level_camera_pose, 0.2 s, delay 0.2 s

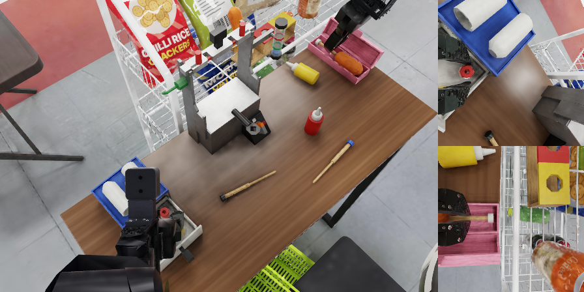R 288 731 705, -15 97 18, 75 -1 66, 8. L -116 730 251, 2 82 57, 100 0 -3, 29. Camera 774, -1 87 49, 100 1 0
R572683426485597518575499566008 L471682313502582557600500497029

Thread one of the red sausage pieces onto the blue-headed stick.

R572683426486597518575499566023 L471682313501582558600500498000
